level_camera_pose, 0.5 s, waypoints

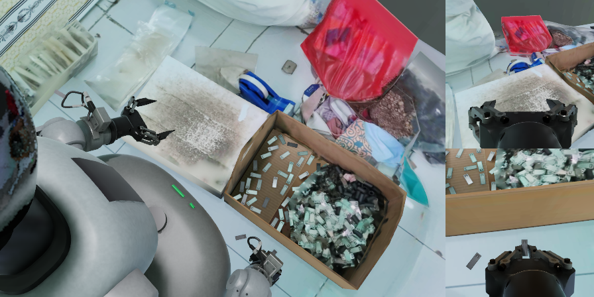R 145 1340 55, 29 91 31, 73 0 -68, 11. L -156 1123 407, 67 61 42, 53 1 -85, 97. Camera 1355, 0 96 27, 100 0 0
R536835264529591531573500432011 L461781352567561542553501415097

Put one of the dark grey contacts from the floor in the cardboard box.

R536800264527592528573500432000
